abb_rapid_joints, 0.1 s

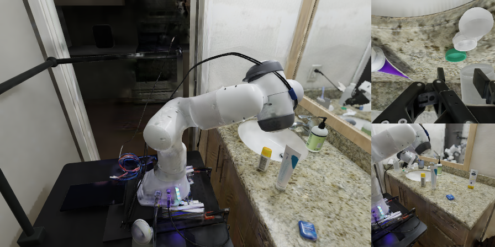R joints -29 64 65 -118 -38 165 -47, 496 469 48, -1 71 -70, -100 -1 1, 44. Camera -47 -583 625, 14 84 -52, 99 -17 0
MoveAbsJ [-28.7,64.0,64.6,-117.8,-37.8,165.4,-46.7], vmax, fine, tool0;
g_MoveTo 43.7;

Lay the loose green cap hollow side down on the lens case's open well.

MoveAbsJ [-29.7,73.9,63.9,-117.6,-39.8,171.9,-52.7], vmax, fine, tool0;
g_MoveTo 43.5;
